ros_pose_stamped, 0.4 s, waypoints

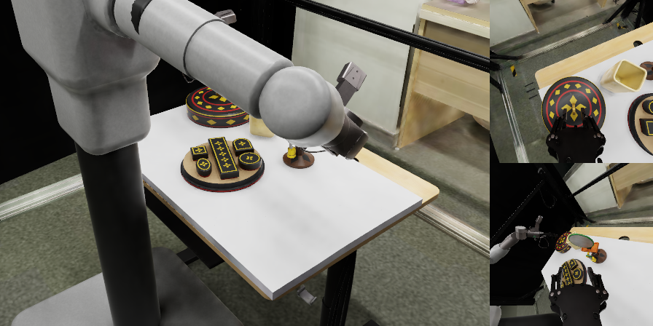R 382 -177 221, 42 83 -37, 53 -55 -65, 62. L 496 291 122, 49 -20 -85, -38 -93 -1, 35. Camera -359 -932 783, 51 66 -55, 79 -61 0
right_pose: {position: {x: 0.3824, y: -0.1769, z: 0.2206}, orientation: {x: -0.815, y: -0.138, z: -0.332, w: 0.455}}
right_gripper: {position: 0.0623}
left_pose: {position: {x: 0.4959, y: 0.2912, z: 0.1217}, orientation: {x: 0.943, y: -0.187, z: 0.272, w: 0.051}}
left_gripper: {position: 0.0346}

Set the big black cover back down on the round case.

right_pose: {position: {x: 0.3825, y: -0.1768, z: 0.2208}, orientation: {x: -0.815, y: -0.138, z: -0.332, w: 0.455}}
right_gripper: {position: 0.0629}
left_pose: {position: {x: 0.4945, y: 0.2910, z: 0.0849}, orientation: {x: 0.944, y: -0.181, z: 0.271, w: 0.054}}
left_gripper: {position: 0.0334}
